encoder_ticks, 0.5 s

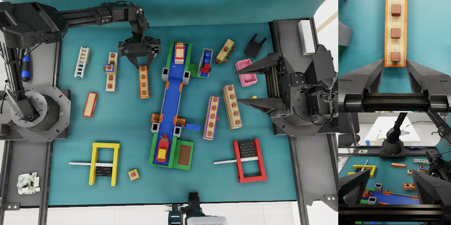R joints -2 -54 68 -1 -12 2, 1 -176 307, 0 100 -4, 100 0 -1, 64. L joints 39 33 1 -25 76 135, 185 103 29, -50 -2 -86, -7 100 1, 31. Camera -164 7 800, 21 0 -98, -2 -100 0
2030,1436,2821,2036,1910,2065,64,2488,2423,2061,1766,2913,3585,31

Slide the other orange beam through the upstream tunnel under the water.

2030,1436,2821,2036,1910,2065,64,2519,2232,2181,1707,2856,3372,16
